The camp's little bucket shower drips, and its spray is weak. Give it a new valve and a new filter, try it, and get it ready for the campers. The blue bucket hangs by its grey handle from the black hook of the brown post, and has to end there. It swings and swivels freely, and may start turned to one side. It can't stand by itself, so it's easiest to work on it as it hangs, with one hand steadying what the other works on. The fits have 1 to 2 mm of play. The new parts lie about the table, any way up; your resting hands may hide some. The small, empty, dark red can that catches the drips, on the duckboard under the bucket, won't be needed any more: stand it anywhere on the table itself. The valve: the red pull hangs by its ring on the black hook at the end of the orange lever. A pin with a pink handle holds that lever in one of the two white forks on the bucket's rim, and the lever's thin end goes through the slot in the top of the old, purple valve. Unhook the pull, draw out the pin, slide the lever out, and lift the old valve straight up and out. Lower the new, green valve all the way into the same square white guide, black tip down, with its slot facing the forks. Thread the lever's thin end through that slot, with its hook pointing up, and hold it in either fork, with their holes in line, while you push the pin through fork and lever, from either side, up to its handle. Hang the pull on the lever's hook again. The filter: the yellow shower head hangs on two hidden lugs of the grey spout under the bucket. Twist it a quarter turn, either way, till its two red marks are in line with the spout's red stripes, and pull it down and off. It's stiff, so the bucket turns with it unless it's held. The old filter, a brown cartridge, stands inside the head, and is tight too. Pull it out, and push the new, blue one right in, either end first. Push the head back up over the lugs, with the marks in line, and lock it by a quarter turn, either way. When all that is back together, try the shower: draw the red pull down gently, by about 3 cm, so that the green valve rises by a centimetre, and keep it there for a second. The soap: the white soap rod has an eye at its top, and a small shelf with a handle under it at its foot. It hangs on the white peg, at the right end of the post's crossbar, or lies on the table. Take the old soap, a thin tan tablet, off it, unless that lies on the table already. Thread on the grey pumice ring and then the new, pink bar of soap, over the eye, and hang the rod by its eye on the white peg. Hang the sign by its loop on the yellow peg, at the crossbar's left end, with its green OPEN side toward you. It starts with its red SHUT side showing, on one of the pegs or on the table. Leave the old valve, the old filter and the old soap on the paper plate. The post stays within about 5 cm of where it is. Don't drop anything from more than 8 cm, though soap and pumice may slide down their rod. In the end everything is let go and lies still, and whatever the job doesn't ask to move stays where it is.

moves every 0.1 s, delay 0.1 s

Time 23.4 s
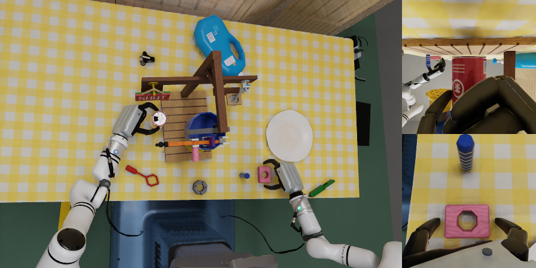C575 R628756233451587499500501600079e678662173 L522736280596527505495500600047e469668198

L475499521500486499490
L478499518500488499490
L479500517499488499490
L478501519500487500490
L480500518500487499490
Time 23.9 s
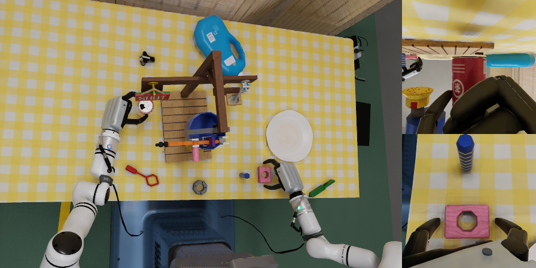C575 R628756233451587499500501600079e678662173 L511736290593527526473500596047e469669196

L487507512500491499490
L491511507500494499490
L494512505499496500490
L497507504
L499506502
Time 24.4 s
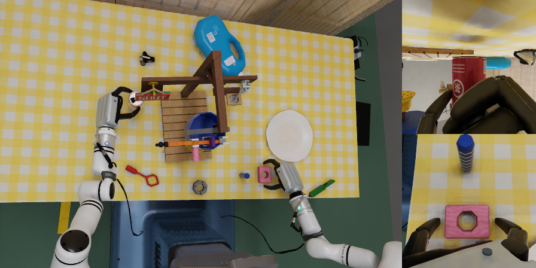C575 R628756233451587499500501600079e678662173 L505739295589526538461501592047e472674196

L501508500
L501509499
L501508499
L501508499
L501508499
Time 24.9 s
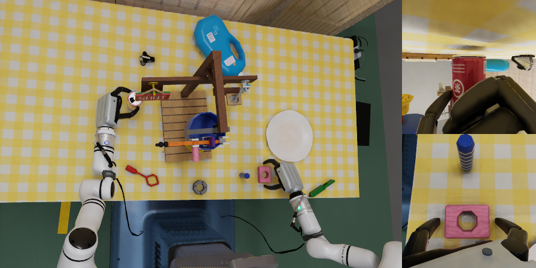C575 R628756233451587499500501600079e678662173 L504743295589525538460501592047e476676196

L501505499
hold
hold
hold
R500500500500500500460 L501500500501500500527
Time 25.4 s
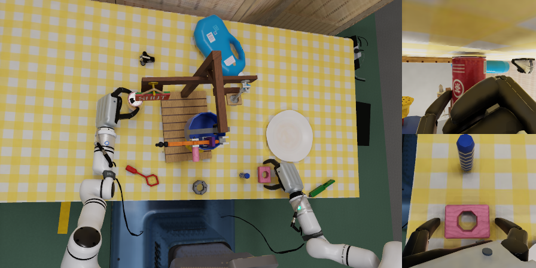C575 R628756233451587499500501600079e678662173 L504744295589526538460501592047e477677196

R500500500500500500460 L501500500501500500527
R500500500500500500460 L501500499500500500521
R500500500500500500460 L500500499500500500506
R500500500500500500460
L498500500
